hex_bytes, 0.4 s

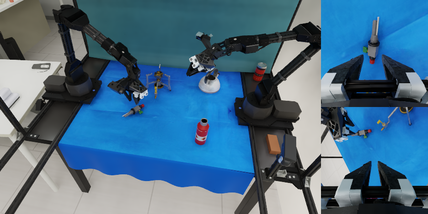R 128 561 790, -69 71 11, 63 51 59, 13. L -140 704 761, -5 99 -10, -80 1 60, 38. Camera 792, -1 70 71, 100 1 0

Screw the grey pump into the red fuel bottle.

7FF801805800800800C208797FA86D80280A88B4A9
